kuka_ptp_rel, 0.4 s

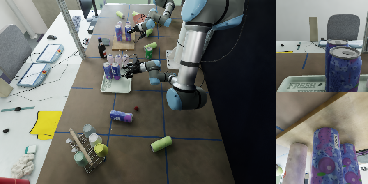R joints 22 -60 106 -118 50 -62, 511 -270 150, 67 -52 -53, 61 79 0, 88. L joints -20 -104 -91 -144 -35 -66, 547 294 117, 94 -2 -33, -2 -100 0, 88. Camera 379 1110 1009, 2 -57 -82, -100 -3 -1

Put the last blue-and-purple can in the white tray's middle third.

R: PTP_REL {A1 -0.53, A2 1.39, A3 3.12, A4 -4.94, A5 -0.16, A6 0.67}
R: GRIP(87.6)
L: PTP_REL {A1 -17.00, A2 5.57, A3 -7.21, A4 8.60, A5 -35.19, A6 6.19}
